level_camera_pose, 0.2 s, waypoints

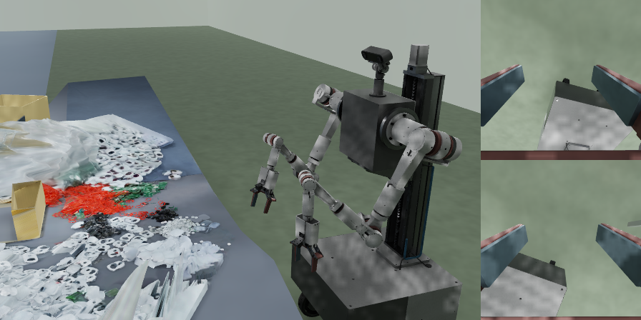R 82 965 1992, -27 94 -21, -63 0 77, 78. L 234 966 1535, 1 100 0, -57 0 82, 78. Base. Camera 872, 0 34 94, 100 0 0
R521741748473594479437500577078 L558742634501600500443500582078 B500500500

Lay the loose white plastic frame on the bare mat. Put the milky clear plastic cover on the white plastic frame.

R521738748 L558738634
